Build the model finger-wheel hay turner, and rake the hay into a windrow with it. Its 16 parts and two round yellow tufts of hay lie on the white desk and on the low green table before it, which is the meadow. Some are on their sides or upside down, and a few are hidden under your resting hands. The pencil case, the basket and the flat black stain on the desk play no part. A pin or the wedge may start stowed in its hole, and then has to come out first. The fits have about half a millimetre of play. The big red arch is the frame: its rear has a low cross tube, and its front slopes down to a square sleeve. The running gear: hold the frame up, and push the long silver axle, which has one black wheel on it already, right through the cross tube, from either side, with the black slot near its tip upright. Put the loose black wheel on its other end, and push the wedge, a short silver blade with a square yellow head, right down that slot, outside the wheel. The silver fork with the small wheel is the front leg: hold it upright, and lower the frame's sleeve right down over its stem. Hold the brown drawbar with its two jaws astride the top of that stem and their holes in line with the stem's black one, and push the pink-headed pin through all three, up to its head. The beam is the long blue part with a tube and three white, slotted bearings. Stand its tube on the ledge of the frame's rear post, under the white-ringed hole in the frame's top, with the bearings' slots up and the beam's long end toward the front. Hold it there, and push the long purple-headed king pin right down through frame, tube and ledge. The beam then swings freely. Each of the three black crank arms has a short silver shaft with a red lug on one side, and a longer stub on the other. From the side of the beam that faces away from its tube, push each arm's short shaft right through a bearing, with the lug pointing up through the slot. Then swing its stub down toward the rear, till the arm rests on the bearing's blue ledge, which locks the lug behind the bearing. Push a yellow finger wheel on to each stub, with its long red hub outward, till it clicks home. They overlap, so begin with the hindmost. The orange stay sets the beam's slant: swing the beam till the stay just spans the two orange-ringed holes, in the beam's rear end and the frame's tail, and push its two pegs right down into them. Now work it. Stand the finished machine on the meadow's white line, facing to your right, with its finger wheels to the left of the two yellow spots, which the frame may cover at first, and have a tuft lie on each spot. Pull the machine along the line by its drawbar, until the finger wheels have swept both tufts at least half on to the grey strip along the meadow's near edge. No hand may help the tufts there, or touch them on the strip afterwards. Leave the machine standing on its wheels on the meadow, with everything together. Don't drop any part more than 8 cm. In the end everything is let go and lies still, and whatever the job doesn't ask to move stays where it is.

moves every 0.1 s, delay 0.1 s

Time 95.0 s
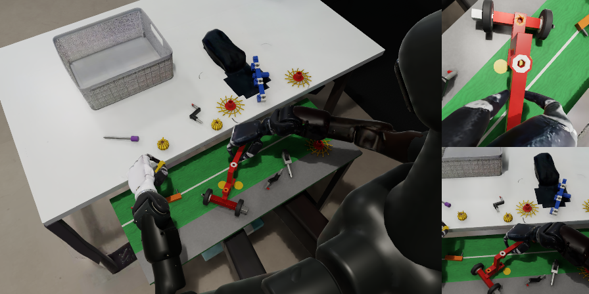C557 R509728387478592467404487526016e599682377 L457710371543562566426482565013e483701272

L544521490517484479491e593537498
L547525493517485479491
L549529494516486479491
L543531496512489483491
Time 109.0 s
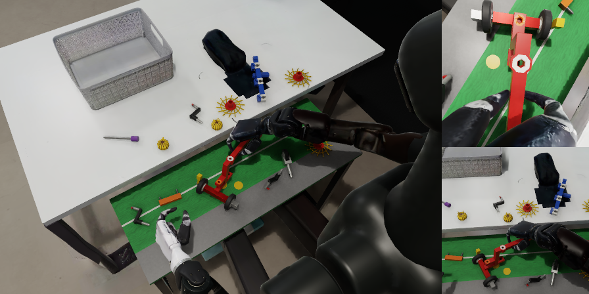C557 R508727392474593473412489547016e598684375 L467722341535525590407502535022e521712250

R489496499499510502490e489512483 L498492502
R488496498499510502490e486514479 L499495502e504502506
R487499493498509502490 L499497502e505502507
R486500490498508501490 L500498502
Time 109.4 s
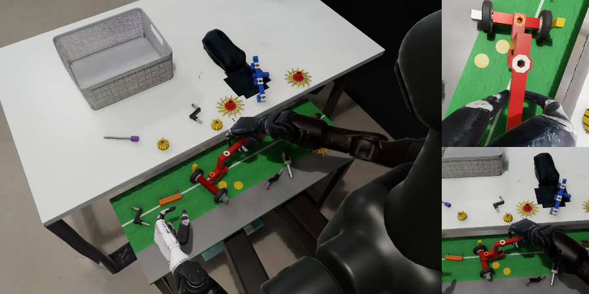C557 R506727395470593479421488560016e595687370 L467720342534524591406500535022e521712251

R486499494499509502490
R488499497499509502490e483510476
R490500497499506501490e484511476
R490504489498503501490
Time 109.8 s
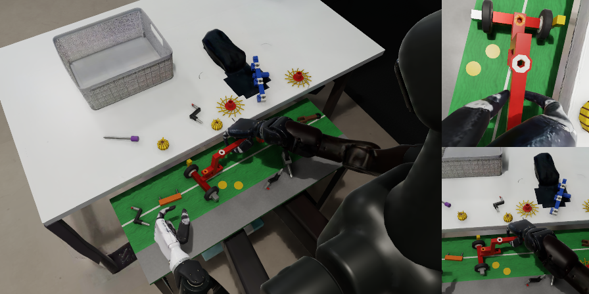C557 R504727396467593484431488571016e590690364 L467720342534523591406500535022e522712252

R489505486498501501490 Le507502507
R492506493499502501490 Le507502508
R496503497e493505487
R498501498e495504489
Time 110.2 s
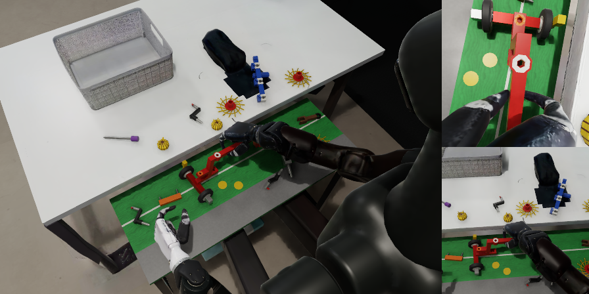C557 R500728394465592484433487573016e587692360 L467720342534523591406500535022e523713253

R498502494
R499501496
R499501497
R499501497
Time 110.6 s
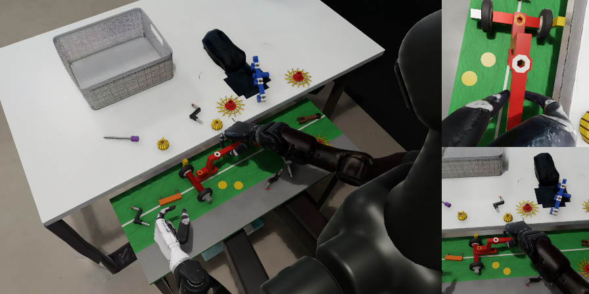C557 R500728394464592484434487574016e586692358 L467720342534523591406500535022e524713253

R499501498
R500501498
hold
hold
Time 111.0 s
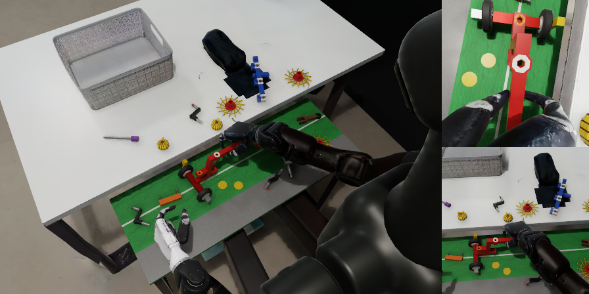C557 R500728394464592484433487573016e586693358 L467720342534524591406500535022e524713254

hold
R500501500500500500519
R500501500500500500519
R500500500500500500511
hold
R499498501
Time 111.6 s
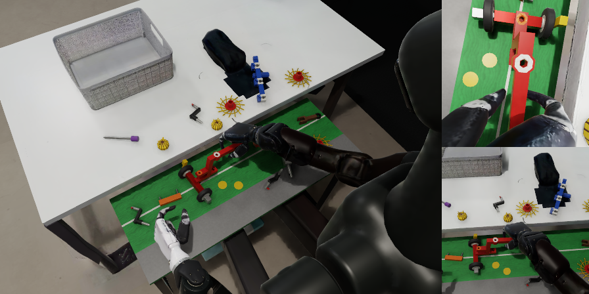C557 R500729393465592484433487573025e586693357 L467720342534524591406500535022e524713254

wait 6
R503490504
R506479508
R519473511508494498500
R533472514515490495500e526505509
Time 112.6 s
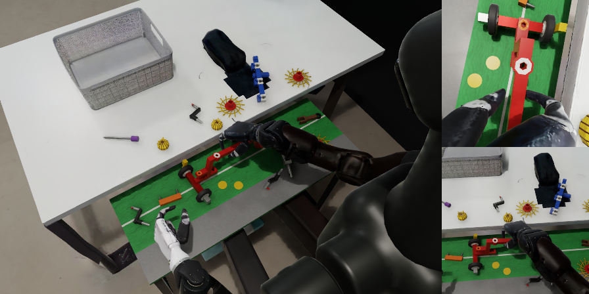C557 R502722392466592484430486570025e589693359 L467720342534524591406500535022e523713254

R545485511520487492508e536512502 L506497511494504505500
R548500500521485492508 L512495522487508509500e491503516
R551512493521484490511 L520487536484512513508e484504528
R555516498522486490510 L521480544484512515508
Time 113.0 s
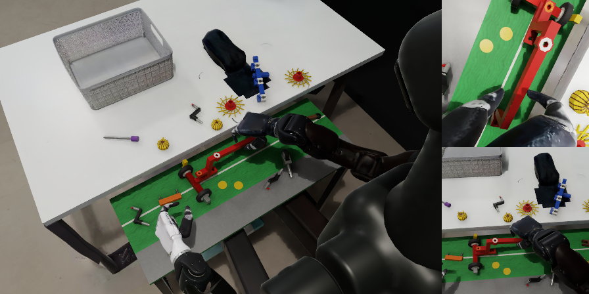C557 R514717393475597503416476549031e600695361 L470721346537540584409497542023e522713258

R555518500522486490511e557508497 L526478549484514515511
R554521498522485490509e558505495 L526477551484514513509
R552526495521485490508 L528479553484514513510e496493569
R552528495521485489507 L528480554485514514508e492488565
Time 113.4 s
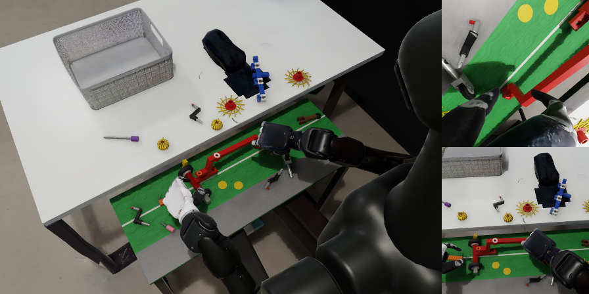C557 R531722390481593530406474520041e619697360 L478717362539570560419494559033e519713279

R552530500521486489505 L531486554484515514506
R551532501521485489500 L531491554483515515500
R547537506520486489500 L530501548484514513500e507480551
R542539511519487490500 L529509543486513511500e518481544
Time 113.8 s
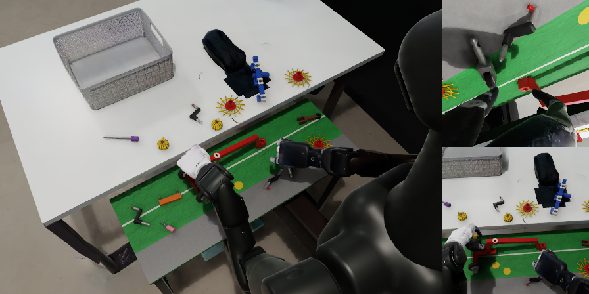C557 R546732388481582554402483490043e637696359 L488714381530590532432496574036e516708300

R528535517512493493500 L524517529492508505500
R515528519505498495500 L515520517497504502500
R505514513502500498500 L505514505e513499502
R500502506 L502507500e510499502
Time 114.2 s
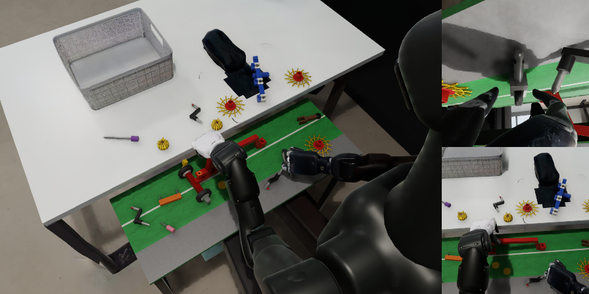C557 R556745394483575563402495480043e643694359 L495720391525595520440499580036e521704310

R498498501 L503502501
hold
hold
hold
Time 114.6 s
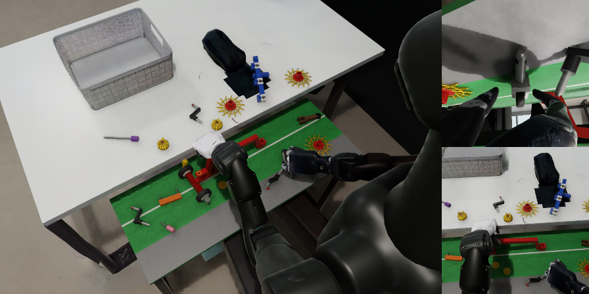C557 R556745394483575564402495480043e643694359 L496721391525595520441499580036e523704311

L501506500
L502510500500501500500
L503512500
L502510500
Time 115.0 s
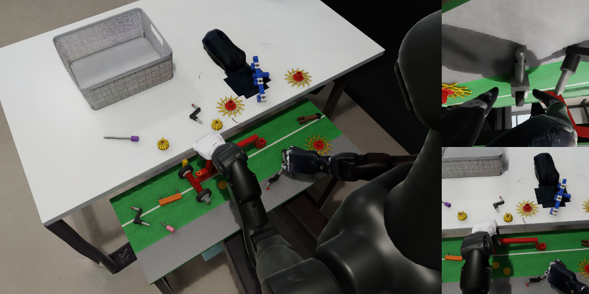C557 R556745395482575564402495480043e643694359 L496723391525595520441499580036e524704310

L502508500499501500500
L502507500e507500501
L503507501e508499501
L503507502
